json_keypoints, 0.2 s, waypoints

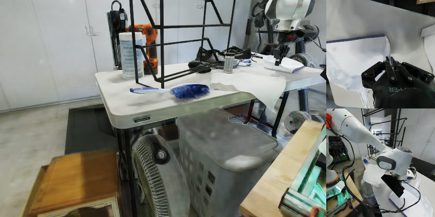R 506 384 44, -1 2 -100, -99 13 1, 12. Camera -636 51 253, 59 68 -43, 75 -66 -1
{"arm": {"points": [506.7, 381.3, 164.0, 521.9, 381.5, 43.9, 489.7, 385.7, 44.2]}}

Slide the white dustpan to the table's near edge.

{"arm": {"points": [485.8, 359.6, 169.9, 495.7, 357.9, 49.9, 475.6, 361.3, 49.9]}}
